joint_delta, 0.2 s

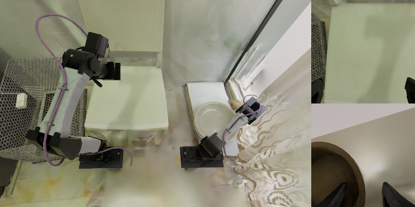R joints -52 185 117 5 14 49, 300 -698 23, 8 -49 -87, -96 20 -21, 38. L joints -17 75 91 -78 -8 -15, 280 192 628, 48 0 -88, 1 -100 0, 90. Camera -172 -3 1232, 46 -2 -89, -1 -100 2

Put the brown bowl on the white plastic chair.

R500511523490500495499
